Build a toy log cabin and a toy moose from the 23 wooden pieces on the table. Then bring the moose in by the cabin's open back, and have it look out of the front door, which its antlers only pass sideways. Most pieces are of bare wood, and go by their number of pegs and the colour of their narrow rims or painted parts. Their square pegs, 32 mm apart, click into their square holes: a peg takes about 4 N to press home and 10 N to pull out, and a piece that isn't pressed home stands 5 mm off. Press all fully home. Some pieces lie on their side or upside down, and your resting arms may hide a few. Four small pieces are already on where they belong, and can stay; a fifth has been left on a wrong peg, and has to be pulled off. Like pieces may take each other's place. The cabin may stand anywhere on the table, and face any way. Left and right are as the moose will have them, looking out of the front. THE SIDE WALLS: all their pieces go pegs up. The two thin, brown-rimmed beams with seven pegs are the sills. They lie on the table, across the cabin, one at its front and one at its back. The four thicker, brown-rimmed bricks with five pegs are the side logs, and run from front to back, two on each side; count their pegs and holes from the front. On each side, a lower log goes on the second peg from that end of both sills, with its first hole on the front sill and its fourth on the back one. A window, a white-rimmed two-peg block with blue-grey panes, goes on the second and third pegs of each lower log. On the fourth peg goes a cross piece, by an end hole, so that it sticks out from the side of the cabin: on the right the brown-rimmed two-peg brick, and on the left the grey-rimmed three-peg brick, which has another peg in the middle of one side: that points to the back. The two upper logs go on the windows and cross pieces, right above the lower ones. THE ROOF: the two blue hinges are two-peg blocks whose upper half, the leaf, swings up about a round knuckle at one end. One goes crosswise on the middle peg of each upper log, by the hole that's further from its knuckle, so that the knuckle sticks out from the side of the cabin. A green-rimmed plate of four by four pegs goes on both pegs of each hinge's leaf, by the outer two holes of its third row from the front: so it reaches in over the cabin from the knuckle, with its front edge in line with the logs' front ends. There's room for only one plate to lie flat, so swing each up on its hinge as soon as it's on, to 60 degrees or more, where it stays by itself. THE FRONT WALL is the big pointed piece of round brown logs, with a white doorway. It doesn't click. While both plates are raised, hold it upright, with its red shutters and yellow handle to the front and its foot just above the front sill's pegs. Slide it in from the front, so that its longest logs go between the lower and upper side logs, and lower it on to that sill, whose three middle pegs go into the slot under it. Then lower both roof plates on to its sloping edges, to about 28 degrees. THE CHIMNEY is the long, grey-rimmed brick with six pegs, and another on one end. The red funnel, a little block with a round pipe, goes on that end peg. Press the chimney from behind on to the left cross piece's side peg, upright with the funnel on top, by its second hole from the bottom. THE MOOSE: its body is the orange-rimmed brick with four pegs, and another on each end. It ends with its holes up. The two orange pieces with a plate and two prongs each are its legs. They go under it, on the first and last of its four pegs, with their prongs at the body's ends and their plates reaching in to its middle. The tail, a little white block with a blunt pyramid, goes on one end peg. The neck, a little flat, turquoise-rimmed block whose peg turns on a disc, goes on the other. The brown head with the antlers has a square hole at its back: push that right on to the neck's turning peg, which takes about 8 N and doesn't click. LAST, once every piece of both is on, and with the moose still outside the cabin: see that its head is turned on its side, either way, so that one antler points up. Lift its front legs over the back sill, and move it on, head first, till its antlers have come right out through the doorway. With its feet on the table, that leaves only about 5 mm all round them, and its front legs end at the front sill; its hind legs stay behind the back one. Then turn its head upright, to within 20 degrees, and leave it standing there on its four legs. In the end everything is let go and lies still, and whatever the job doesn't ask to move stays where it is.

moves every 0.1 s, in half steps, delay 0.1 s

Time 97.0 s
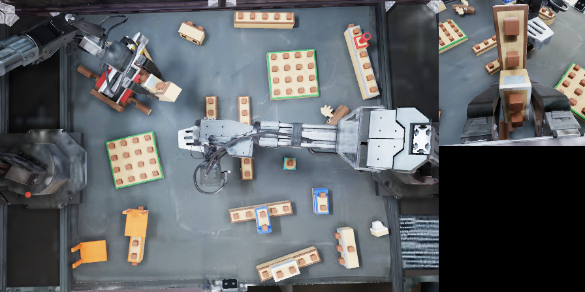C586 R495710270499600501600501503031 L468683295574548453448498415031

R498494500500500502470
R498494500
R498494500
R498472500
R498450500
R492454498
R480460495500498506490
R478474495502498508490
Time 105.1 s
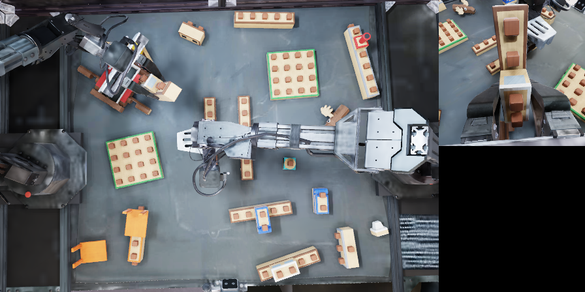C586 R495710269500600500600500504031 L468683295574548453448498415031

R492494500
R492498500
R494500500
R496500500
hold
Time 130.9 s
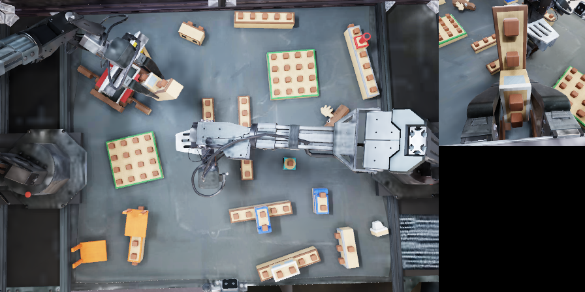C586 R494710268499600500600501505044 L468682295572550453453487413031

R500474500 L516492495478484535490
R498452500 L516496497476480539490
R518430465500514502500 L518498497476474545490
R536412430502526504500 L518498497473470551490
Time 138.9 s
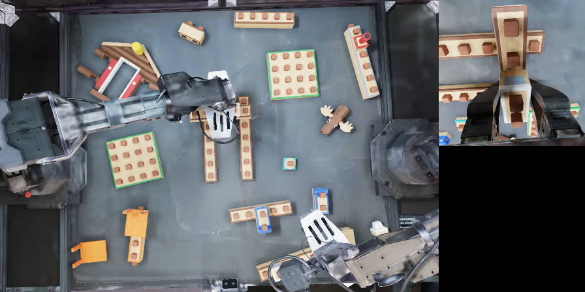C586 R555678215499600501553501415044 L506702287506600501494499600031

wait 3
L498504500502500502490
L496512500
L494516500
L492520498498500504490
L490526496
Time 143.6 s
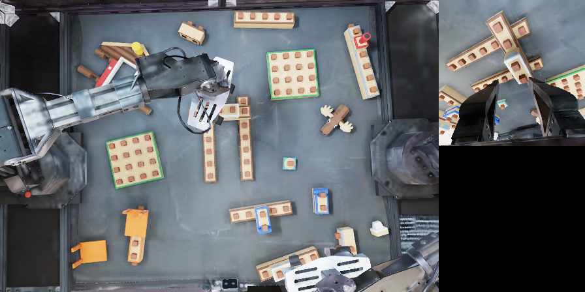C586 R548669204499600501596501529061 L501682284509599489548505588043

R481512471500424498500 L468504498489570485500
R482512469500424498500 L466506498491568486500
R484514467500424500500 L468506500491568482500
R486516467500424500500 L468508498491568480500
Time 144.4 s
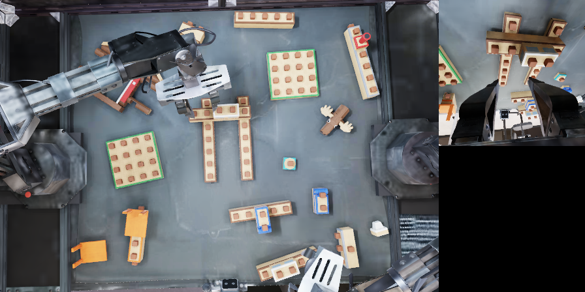C586 R543675194499600500530500595062 L492681283517594469598488515043

R488528469500428500500 L474508505498564468500
R490528469500432500500 L474510507500562466500
R491532474500440498500 L476510503500562464500
R493532476500448500500 L476510505502560460500
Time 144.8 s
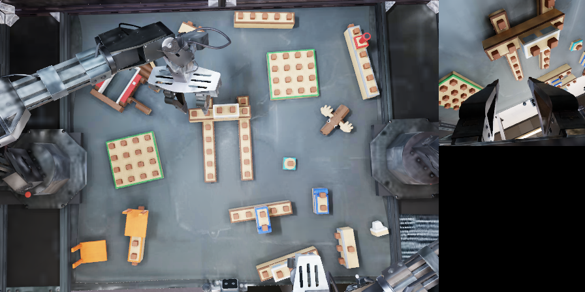C586 R542680189499600500487500599062 L487681283522589461590466474043

R493538482500462500500 L480510505502558458500
R495544486500472500500 L480508507504556456500
R498546492500484498500 L482510507506554454500
R502546500502492498500 L484508507506554452500
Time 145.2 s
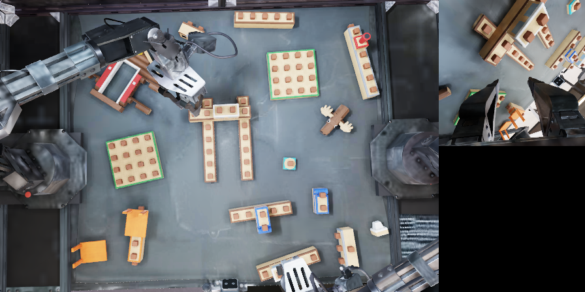C586 R541686186498600498469501595062 L483682284530584454561446442043

R506530502 L486508507508552452500
R506516502 L486510507509550450500
R506510502 L488508507511550448500
R506510504 L490508505513548447500
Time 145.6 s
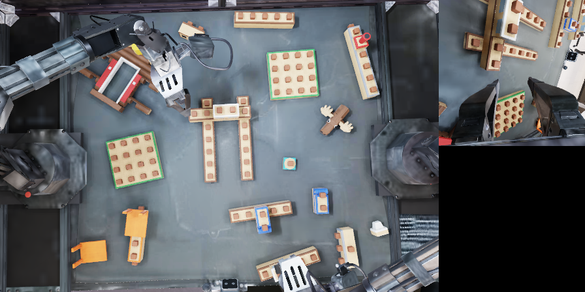C586 R541688186498600498468501595062 L481683285538577448518439423043

R504508504 L492506504513544445500
R504508504 L492506504515542445500
R504508502 L492506504515538447500
R504504502 L492506502515536447500
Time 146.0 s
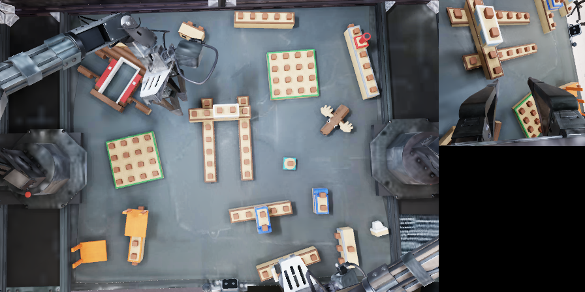C586 R541689186498600499467501595062 L479683286547568444474450417043

L492504502515532451500
L492506504512528453500
L492508502510524456500
L494512502510520460500
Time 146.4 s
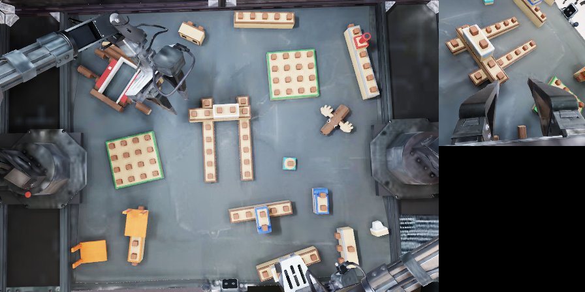C586 R542689186499600499467500594062 L478682287555559441444473421043

L494518500508516466500
L494522500506514468500
L492530498503512472500
L490536499501510474500
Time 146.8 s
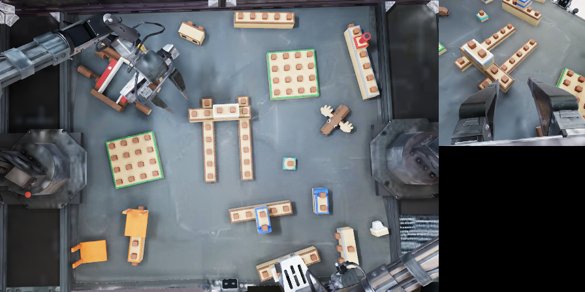C586 R542689186499600499467500594062 L478684287560552440432494427043

L490540497497504486500
L490544496492500496500
L494536496492498500500
L496526496492498502500
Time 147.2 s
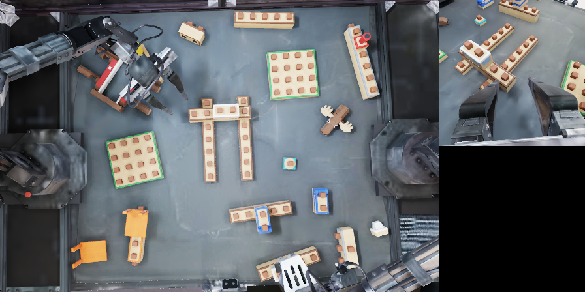C586 R542689186499600499467500594062 L477688287562549438429501430043

L496516498494496502500
L496516498494498502500
L496514498494498502500
L496514498494498502500
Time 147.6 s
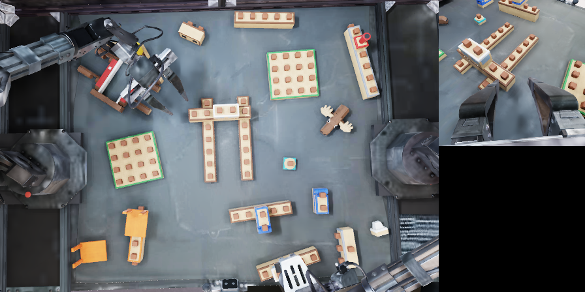C586 R542689186499600499467500594062 L477689287562549438429500429043

L496512498494498502500
L498506498
L498504498
hold
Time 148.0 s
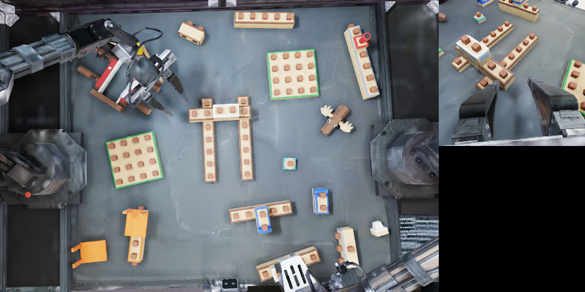C586 R542689186499600499467500594062 L476690287562548438430498429043

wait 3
R498518504500502498500
R500536506
R497548510
R500550508
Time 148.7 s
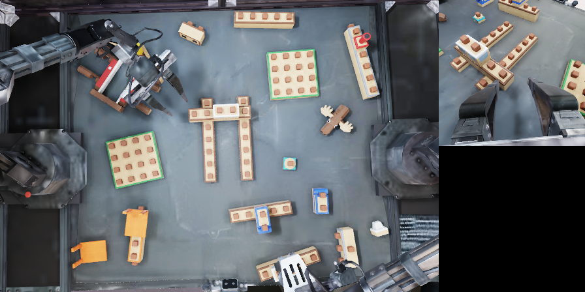C586 R542693186499600499467500594062 L476690287562547437430498429043

R498548506
R496546506
R496546506
R498542506
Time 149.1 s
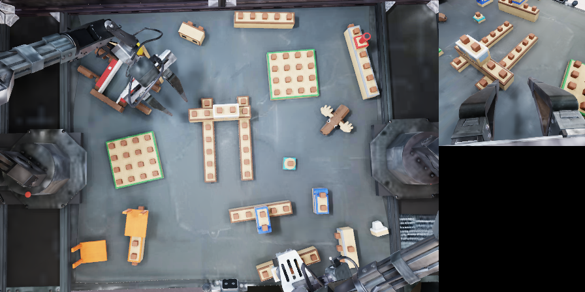C586 R542701186499600499467501594062 L476690287562547437430498429043

R498534508
R498528508
R496524506
R498524508
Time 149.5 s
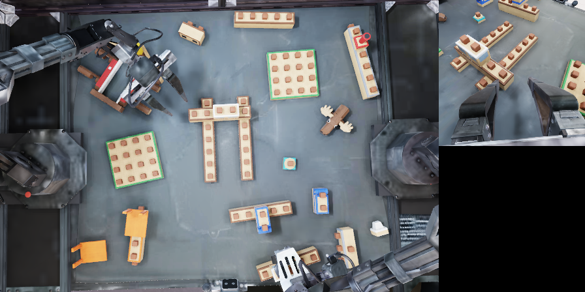C586 R542705186499600499467501594062 L476690287562547437430498429043

R498522508
R498522508
R496514504
R494508500
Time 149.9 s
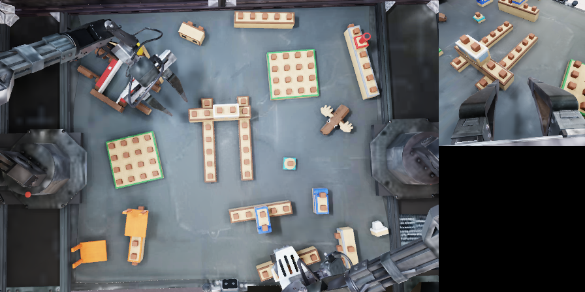C586 R542708186499600499467501594062 L476690287562547437430498429043

R496504500
R494500500
R494500502
R494500500
R492500500
R492500500
R494498500
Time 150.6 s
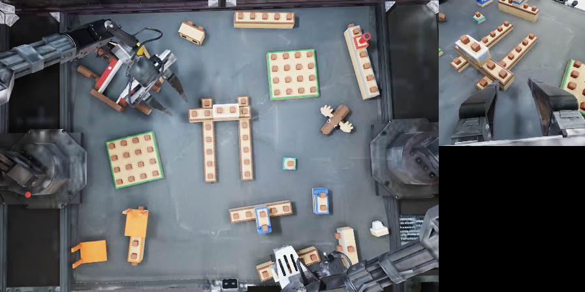C586 R542708186500600500467500594062 L476690287562547437430498429043

R496500502
hold
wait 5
R498500500498500502460
R500500498498500502460
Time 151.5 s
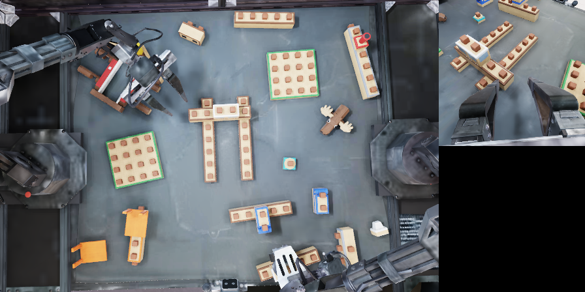C586 R541708186500600499467501594050 L476690287562547437430498429043

R502500502500500500460
R504500502500500500470
R504500502500500500470
R504500500500500500470
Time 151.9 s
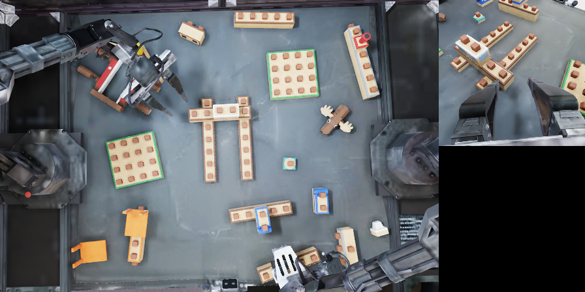C586 R541708186499600499467501594031 L476690287562547437430498429043

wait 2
R502476500
R502452500
R488414509500520500490
R471384515498538502490
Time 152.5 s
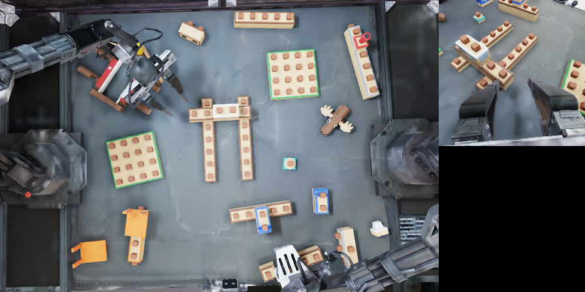C586 R542704188501600501471500596031 L476690287562547437430498429043

R455392526498558504490
R448412535498568506490
R450436540498572506490
R450446540498572506490
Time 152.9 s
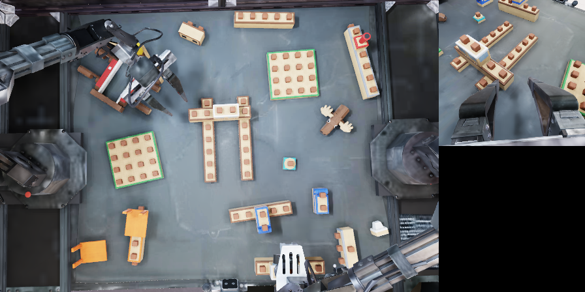C586 R536691194501600501511499599031 L476690287562547437430498429043

R452452542498574506490
R452458542498574506490
R454462544498574506490
R454466544498572506490
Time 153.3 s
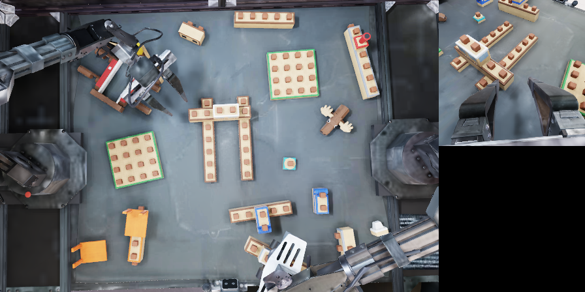C586 R529686202501600501556498583031 L476690287562547437430498429043

R456472546498572506490
R458478546498572506490
R460482546498574504490
R460484546498574504490
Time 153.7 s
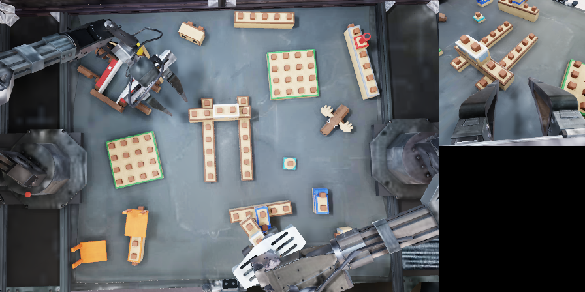C586 R523683211500600501587499549031 L476690287562547437430498429043

R462490546498574504490
R464494546498574502490
R464496546498572502490
R464498546498574502490
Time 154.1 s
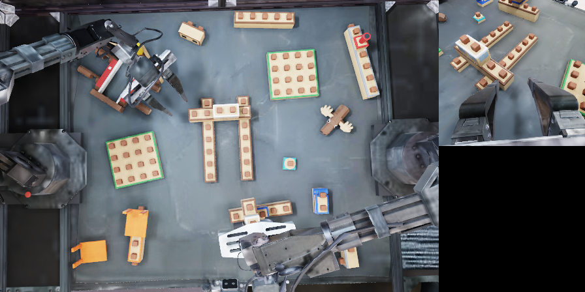C586 R519683220500600501600500504031 L476690287562547437430498429043

R464498548498574504490
R466500548498574504490
R466500548498574504490
R466504548498574504490
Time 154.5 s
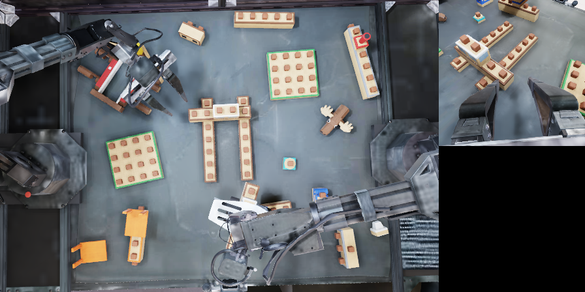C586 R515684230501600502590500457031 L476690287562547437430498429043

R467506550498572504490
R467504552498572506490
R467510552498574506490
R467510554498574506490
